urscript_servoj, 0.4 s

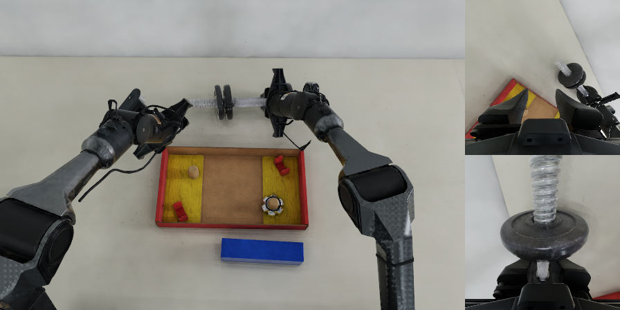R joints 18 136 -103 25 23 79, 563 -89 49, 54 34 -77, -81 -5 -59, 24. L joints -20 109 -74 -10 29 -54, 439 130 113, 44 -24 -86, 56 -68 48, 52. Camera 11 0 909, 42 0 -91, 2 -100 1
servoj([0.3074, 2.3794, -1.7893, 0.4399, 0.3984, 1.3755]) # right
rq_move(193) # right
servoj([-0.3438, 1.9101, -1.2890, -0.1753, 0.5131, -0.9357]) # left
rq_move(121) # left

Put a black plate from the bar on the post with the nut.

servoj([0.3454, 2.3303, -1.7466, 0.2381, 0.3827, 1.6847]) # right
rq_move(255) # right
servoj([-0.4705, 2.1705, -1.6004, -0.2463, 0.4081, -1.4571]) # left
rq_move(114) # left
